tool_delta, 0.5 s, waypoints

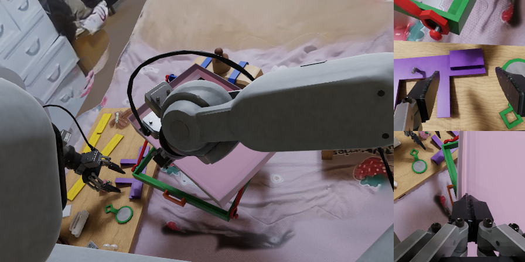R -176 517 397, -36 83 43, 73 -3 68, 3. L -413 751 504, 56 83 -3, -6 0 -100, 61. Camera 860, -16 74 66, 98 22 0

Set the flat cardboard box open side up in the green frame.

R498439580521493475497 L500500500500500500501
